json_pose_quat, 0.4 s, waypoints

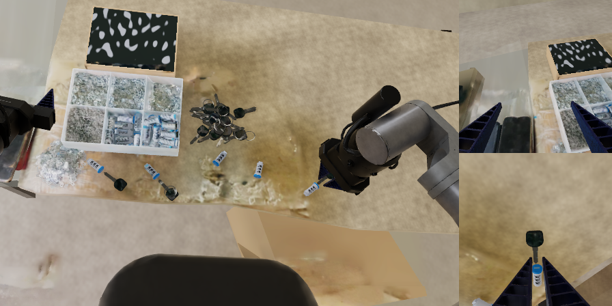R 330 -335 19, -5 0 -100, -78 -62 4, 17. L 437 288 147, 83 -10 -55, -13 -99 -2, 103. Camera 150 9 857, 26 -14 -96, 4 -99 16
{"right": {"position": [0.330, -0.335, 0.019], "rotation": [0.013, 0.900, -0.435, -0.022], "gripper": 0.017}, "left": {"position": [0.437, 0.288, 0.147], "rotation": [0.024, 0.878, -0.061, 0.474], "gripper": 0.103}}

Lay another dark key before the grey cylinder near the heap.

{"right": {"position": [0.428, -0.208, 0.044], "rotation": [0.003, 0.865, -0.501, -0.008], "gripper": 0.028}}
